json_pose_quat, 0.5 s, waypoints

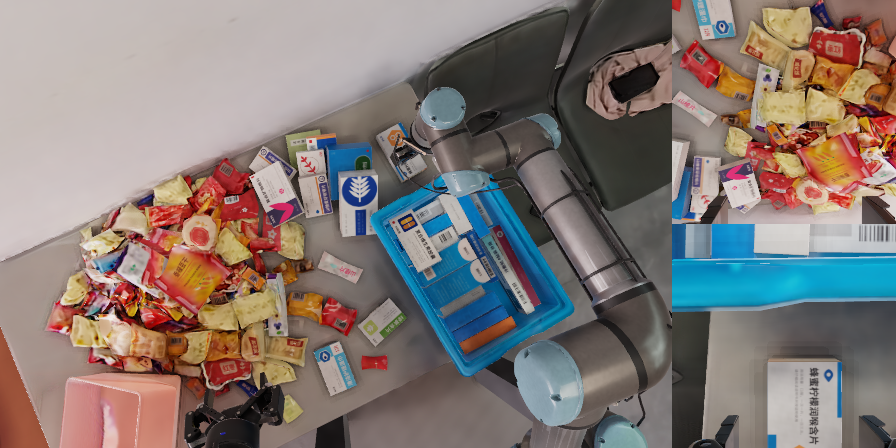R 729 -118 100, 0 0 -100, -22 98 0, 81. L 376 361 416, 46 0 -89, 0 100 0, 88. Camera 498 158 1248, 10 -4 -99, -29 -96 1
{"right": {"position": [0.729, -0.118, 0.100], "rotation": [0.002, 0.111, -0.994, 0.002], "gripper": 0.081}, "left": {"position": [0.376, 0.361, 0.416], "rotation": [0.239, 0.002, 0.971, 0.002], "gripper": 0.088}}

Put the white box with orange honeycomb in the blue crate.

{"right": {"position": [0.760, -0.098, 0.054], "rotation": [0.003, 0.112, -0.994, 0.002], "gripper": 0.082}}
